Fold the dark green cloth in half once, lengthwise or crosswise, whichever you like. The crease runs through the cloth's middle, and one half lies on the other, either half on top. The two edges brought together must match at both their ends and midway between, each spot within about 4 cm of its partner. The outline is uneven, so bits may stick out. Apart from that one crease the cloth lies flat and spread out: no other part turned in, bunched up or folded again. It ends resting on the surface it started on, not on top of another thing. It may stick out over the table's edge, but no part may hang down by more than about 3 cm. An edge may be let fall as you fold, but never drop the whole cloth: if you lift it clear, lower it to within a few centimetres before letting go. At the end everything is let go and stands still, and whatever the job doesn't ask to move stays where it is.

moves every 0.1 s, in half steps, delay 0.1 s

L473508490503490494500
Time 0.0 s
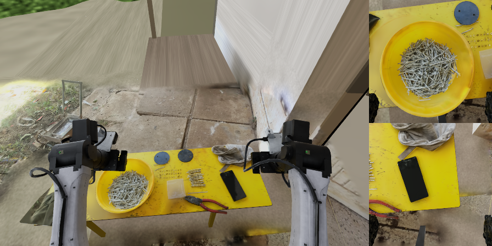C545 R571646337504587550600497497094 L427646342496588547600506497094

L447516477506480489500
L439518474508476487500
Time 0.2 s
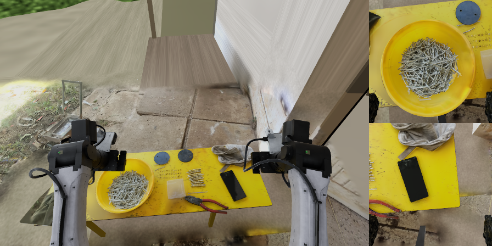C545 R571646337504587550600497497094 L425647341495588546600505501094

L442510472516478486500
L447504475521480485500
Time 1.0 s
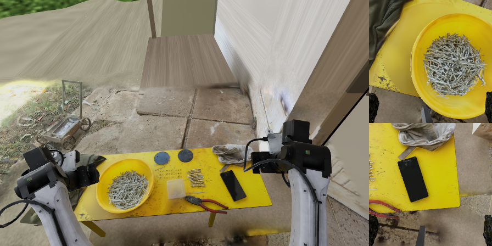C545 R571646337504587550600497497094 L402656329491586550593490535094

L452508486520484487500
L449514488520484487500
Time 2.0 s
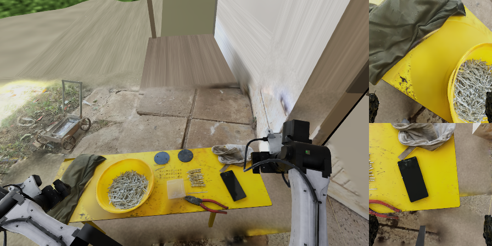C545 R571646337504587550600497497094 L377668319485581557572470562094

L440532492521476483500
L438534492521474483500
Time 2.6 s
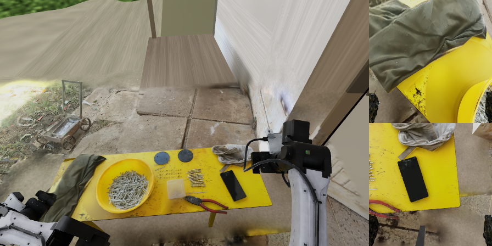C545 R571646337504587550600497497094 L363678314481578559553458573094

L444546495521472485500
L448546498521472485500
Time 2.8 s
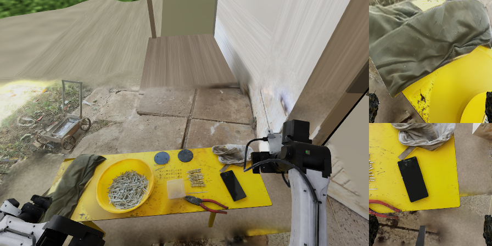C545 R571646337504587550600497497094 L359683313479578559545454576094

L449544500520474487500
L463528502518480491500
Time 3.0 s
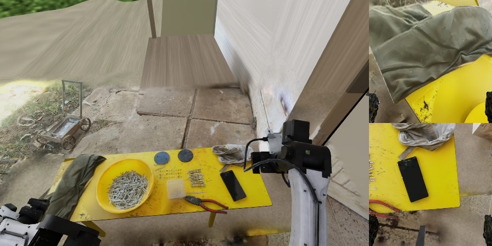C545 R571646337504587550600497497094 L356687312477577560538451578094

L471522503515484492500
L475518504515486494500
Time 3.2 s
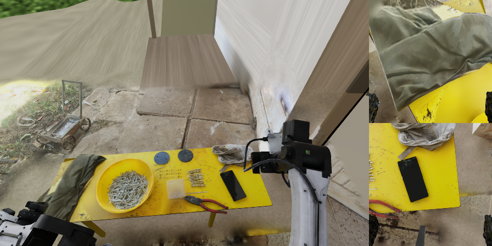C545 R571646337504587550600497497094 L353690312476576560532448579094

L479524503513486492500
L483526503514488490500
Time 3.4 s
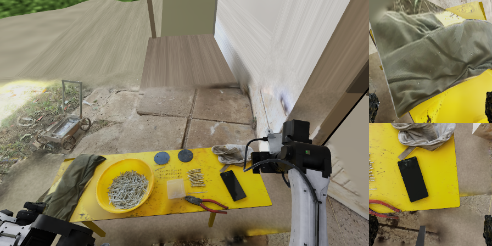C545 R571646337504587550600497497094 L351692312474576560529447580094

L487520504513490492500
L487516504511492494500
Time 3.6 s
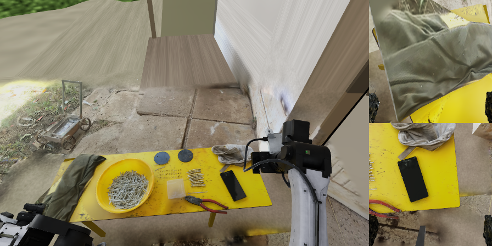C545 R571646337504587550600497497094 L350694312474575560525445580094

L489514502511492494500
L489516502511492494500
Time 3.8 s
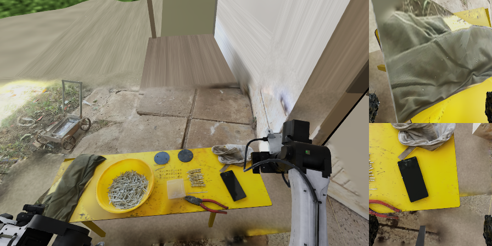C545 R571646337504587550600497497094 L349695312473575560523444580094

L491518503511492494500
L495514503509496493500
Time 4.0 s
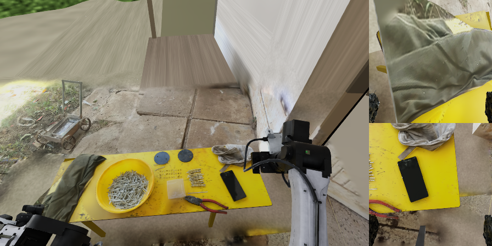C545 R571646337504587550600497497094 L348696312472575560521444580094

L497508504509498495500
L499504504509498497500
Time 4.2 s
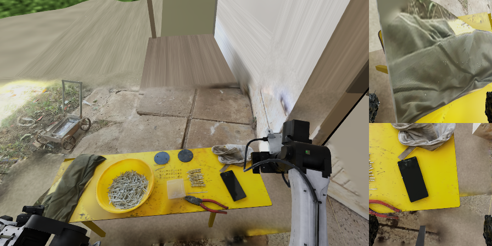C545 R571646337504587550600497497094 L348697312472575560520443580094

L500500502509500497500
L502502502507500497500
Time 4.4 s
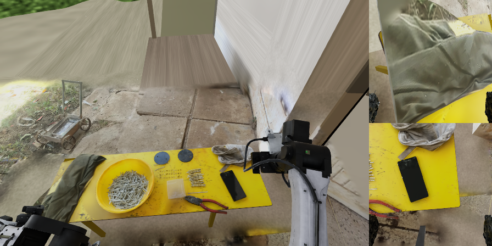C545 R571646337504587550600497497094 L347697312472574560519443580094

L502500502507500497500
L501502504507500497500
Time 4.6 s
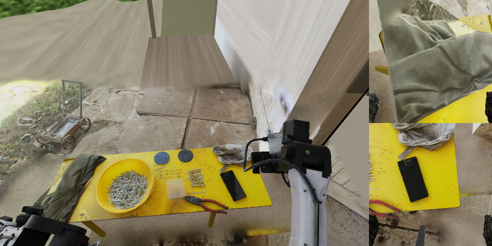C545 R571646337504587550600497497094 L347697312471574561519442579094

L503502505
L504502503
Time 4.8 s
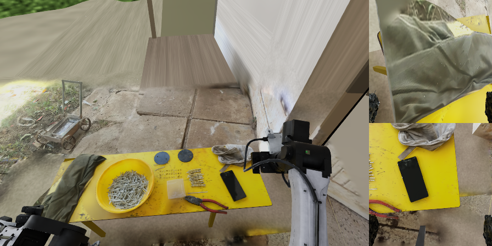C545 R571646337504587550600497497094 L347697312472573562519441578094

hold
hold
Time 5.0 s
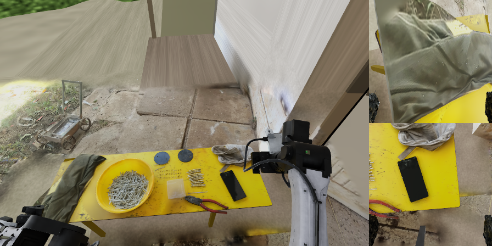C545 R571646337504587550600497497094 L348698312472573563518440578094

hold
L491524503
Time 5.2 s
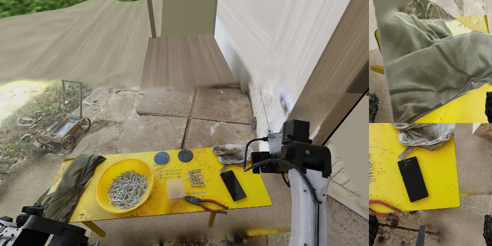C545 R571646337504587550600497497094 L348697312472573563518440578094

L483548505498502500500
L476568510
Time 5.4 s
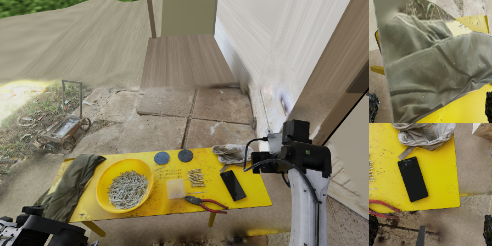C545 R571646337504587550600497497094 L347699312473573563518440578094

L474572512500504502500
L480570511499504506500
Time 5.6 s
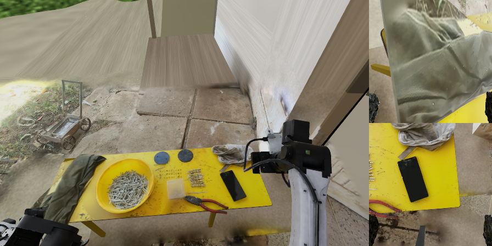C545 R571646337504587550600497497094 L346706313475574563516439578094

L484562510501504508500
L490554509501504508500
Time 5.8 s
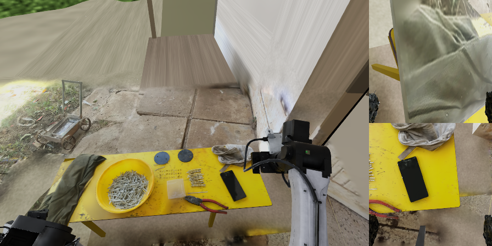C545 R571646337504587550600497497094 L345712313475574563516439578094

L490536509501504508500
L489526508500504510500
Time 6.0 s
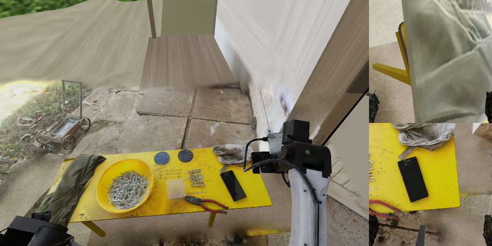C545 R571646337504587550600497497094 L345718313476574563516439578094

L491522507498504510500
L495524507499504508500
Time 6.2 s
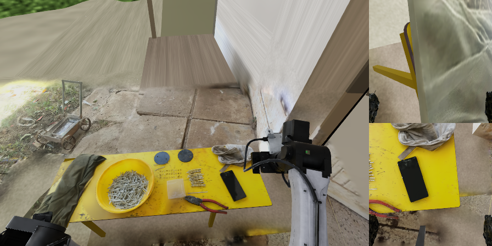C545 R571646337504587550600497497094 L344720313475573563517439578094

L497524506499504506500
L497520506499504504500
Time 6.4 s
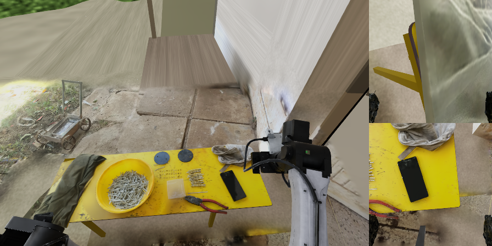C545 R571646337504587550600497497094 L344722313474573563517439577094

L497518506499504504500
L499518504
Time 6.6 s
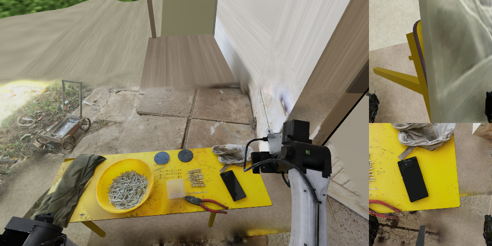C545 R571646337504587550600497497094 L344723313474572564517439577094

L502524502
L502524500
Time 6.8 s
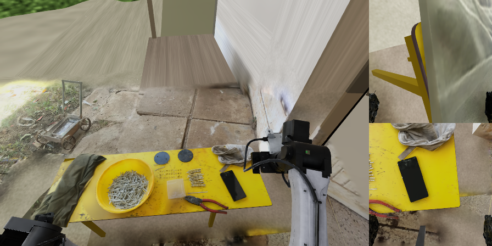C545 R571646337504587550600497497094 L343723314473571565519438576094

L504522499494502501500
L507522497492502499500
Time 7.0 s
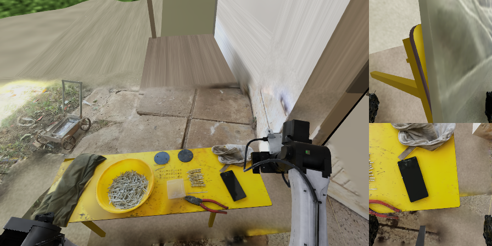C545 R571646337504587550600497497094 L343724314473570566520437575094

L507522495492500499500
L507520495492500499500
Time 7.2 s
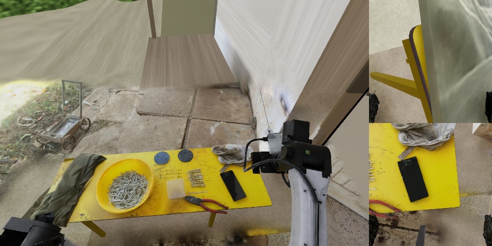C545 R571646337504587550600497497094 L343724315473570566520437575094

L507522495490500498500
L507520495490500496500
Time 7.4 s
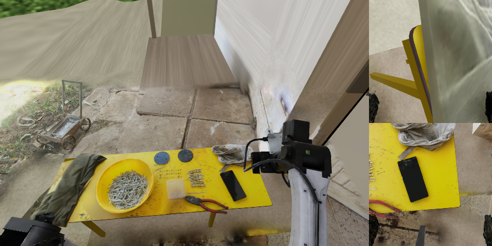C545 R571646337504587550600497497094 L343724315473570566520437575094

L507518493490500496500
L505516493492500497500
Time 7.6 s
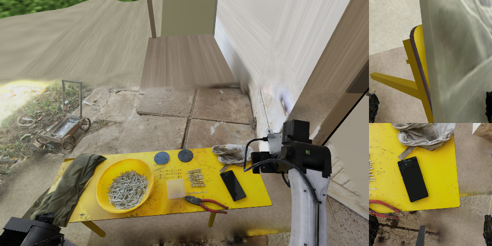C545 R571646337504587550600497497094 L343724315473570566520437575094

L505516493492500497500
L505514493492498497500
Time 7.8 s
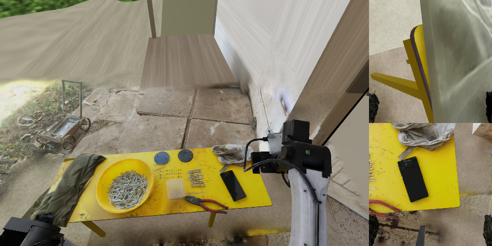C545 R571646337504587550600497497094 L343724315473570566521437575094

L505512493494498497500
L505510493494498497500
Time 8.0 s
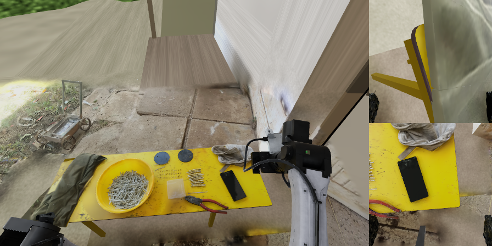C545 R571646337504587550600497497094 L343725314472570566521438575094

L505510495494498497500
L505510495497498495500
